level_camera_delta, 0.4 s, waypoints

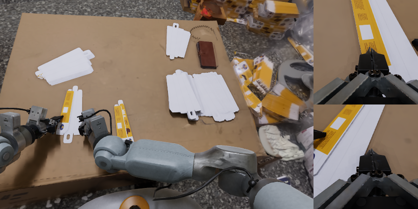R -188 797 336, -47 62 63, 86 14 50, 0. L -272 793 330, 31 68 67, 95 -20 -24, 0. Camera 804, 13 88 46, 99 -15 0

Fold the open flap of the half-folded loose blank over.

R489503497500500499500 L500504498499500501500
